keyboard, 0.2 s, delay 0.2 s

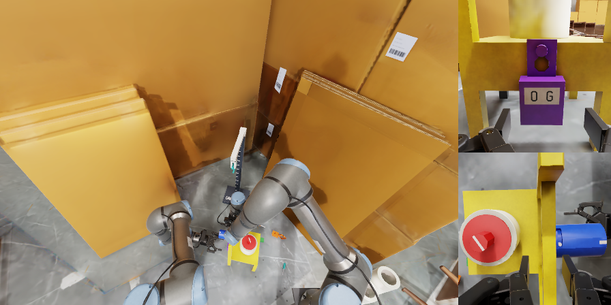R 55 1190 495, -3 99 -13, -98 0 21, 35. L -22 1479 499, 98 8 -20, -20 -1 -98, 73. Camera 1576, 1 72 70, 100 -2 0

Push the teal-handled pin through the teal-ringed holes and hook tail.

R> d48 f26 s14 i1 e2 x1 L> d1
